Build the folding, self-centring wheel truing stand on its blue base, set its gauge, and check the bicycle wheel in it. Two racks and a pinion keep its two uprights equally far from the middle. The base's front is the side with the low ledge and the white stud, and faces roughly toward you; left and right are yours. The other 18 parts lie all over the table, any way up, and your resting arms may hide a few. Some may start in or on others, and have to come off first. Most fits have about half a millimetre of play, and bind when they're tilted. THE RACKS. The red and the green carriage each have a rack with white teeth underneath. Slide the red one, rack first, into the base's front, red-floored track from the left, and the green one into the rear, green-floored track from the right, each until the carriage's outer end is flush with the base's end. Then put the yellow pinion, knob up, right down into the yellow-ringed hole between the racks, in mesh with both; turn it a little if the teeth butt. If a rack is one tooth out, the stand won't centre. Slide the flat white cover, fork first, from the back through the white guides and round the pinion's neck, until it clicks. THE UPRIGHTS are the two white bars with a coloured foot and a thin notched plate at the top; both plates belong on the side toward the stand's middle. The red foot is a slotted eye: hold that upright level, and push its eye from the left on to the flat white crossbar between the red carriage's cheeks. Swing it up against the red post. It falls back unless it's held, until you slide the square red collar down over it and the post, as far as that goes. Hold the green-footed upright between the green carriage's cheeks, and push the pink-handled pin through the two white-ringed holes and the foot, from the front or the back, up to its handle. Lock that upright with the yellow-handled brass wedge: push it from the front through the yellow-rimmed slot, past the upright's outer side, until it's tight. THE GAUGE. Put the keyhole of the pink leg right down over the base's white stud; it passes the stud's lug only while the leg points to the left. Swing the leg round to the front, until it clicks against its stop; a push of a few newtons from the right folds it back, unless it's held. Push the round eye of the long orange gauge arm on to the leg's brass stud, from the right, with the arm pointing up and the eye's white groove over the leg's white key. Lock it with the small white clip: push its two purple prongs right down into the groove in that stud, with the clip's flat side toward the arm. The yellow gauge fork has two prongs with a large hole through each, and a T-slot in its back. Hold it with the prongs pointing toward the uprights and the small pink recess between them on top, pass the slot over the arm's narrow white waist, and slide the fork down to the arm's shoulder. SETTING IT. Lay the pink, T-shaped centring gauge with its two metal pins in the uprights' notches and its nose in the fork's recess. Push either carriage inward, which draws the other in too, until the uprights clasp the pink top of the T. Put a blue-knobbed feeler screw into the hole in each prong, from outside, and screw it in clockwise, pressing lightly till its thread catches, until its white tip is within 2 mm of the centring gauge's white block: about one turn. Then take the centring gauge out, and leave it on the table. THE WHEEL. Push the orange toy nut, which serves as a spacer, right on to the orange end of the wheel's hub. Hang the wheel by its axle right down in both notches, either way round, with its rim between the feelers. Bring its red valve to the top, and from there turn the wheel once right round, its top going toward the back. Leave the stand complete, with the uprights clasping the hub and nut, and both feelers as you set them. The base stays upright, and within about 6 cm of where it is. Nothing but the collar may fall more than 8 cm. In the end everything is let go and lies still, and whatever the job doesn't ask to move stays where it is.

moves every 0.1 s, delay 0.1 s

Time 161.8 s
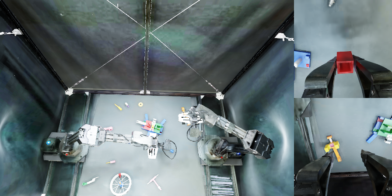C564 R574763331499600496400499503045 L522801300521598497492499400025

R524515479503499499500 L477499526497502487490
R514511488 L476502527497502488490
R506506496 L474505527497503488490
R501503499 L474506529497502488490
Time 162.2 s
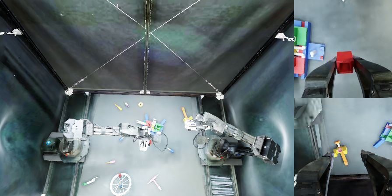C564 R582766324499600499400499503045 L514798311540591493486498401025

R500503500 L473509530497501489490
R500502500 L472510530496500489490
R499502500 L479512520497499493490
L480513519496499494490
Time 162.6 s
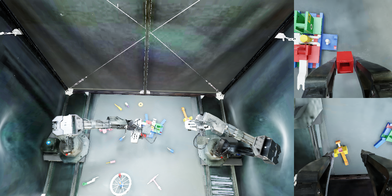C564 R582766324499600500400500503045 L506797323554584490484499401025

L480514518496501493490
L477514522496500491490
L476515527495498491490
L475516526494499490490
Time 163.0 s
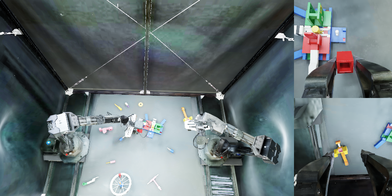C564 R581767324500600500400500502045 L499798331563576487479501402025

L475518526493499490490
L474518527493500489490
L475520527492500488490
L480521517492500492490
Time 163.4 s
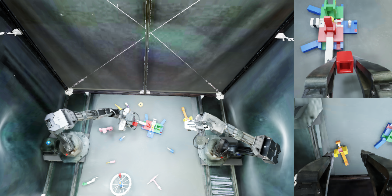C564 R581767324500600499400500502045 L492799342575564484476504403025

L484523514491500491490
L487523511492502491490
L486524511492502491490
L489520508493500494490
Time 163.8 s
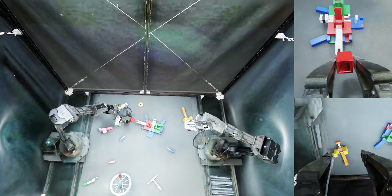C564 R581767324500600499400500502045 L488802348581555480474504403025

L497520503493501492490
L503520498493503491490
L504519499493503490490
L504516501494501492490
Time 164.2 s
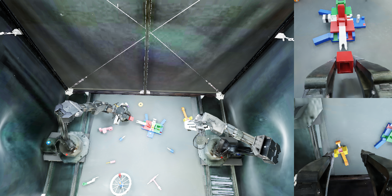C564 R581767324500600499400500502045 L487805351587543476471504404025

L505513498494500496490
L506510496495500499490
L507510493496500501490
L509510491496501501490
